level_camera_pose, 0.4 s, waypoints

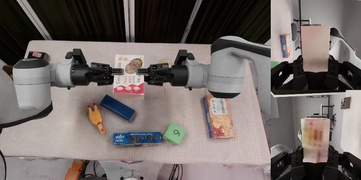R 24 588 284, -100 0 1, 0 100 -1, 44. L -49 588 284, 100 0 0, 0 -100 1, 44. Camera 868, 1 93 36, 100 -1 0
R506647321400500501500600499044 L488647321600500500500400501044

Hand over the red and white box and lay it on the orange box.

R506647321400499500499600499043 L488647321600500499500400500085
